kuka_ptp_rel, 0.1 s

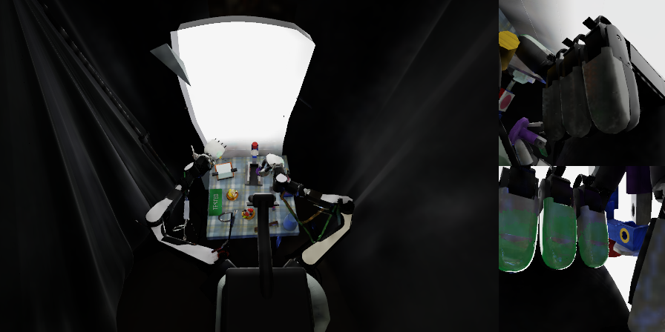R joints -8 -72 56 -78 -56 51, 510 -31 175, 27 83 -48, -95 32 1, 18, tips 50 99 67, 59 63 77, 27 85 -5, 45 78 -12, 57 80 -32. L joints 13 -57 80 51 -16 34, 596 211 194, 21 -36 -91, 73 -56 39, 12, tips 38 -92 71, 40 -58 76, 18 -76 6, 34 -76 -8, 48 -75 -21. Camera -171 38 1256, 55 -1 -84, -1 -100 0

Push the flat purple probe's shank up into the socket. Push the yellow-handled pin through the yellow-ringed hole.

R: PTP_REL {A1 0.65, A2 -3.19, A3 1.42, A4 0.57, A5 -5.49, A6 0.40}
R: GRIP(0.0)
L: PTP_REL {A1 -1.95, A2 -1.92, A3 1.77, A4 -1.00, A5 4.01, A6 -0.40}
L: GRIP(0.0)
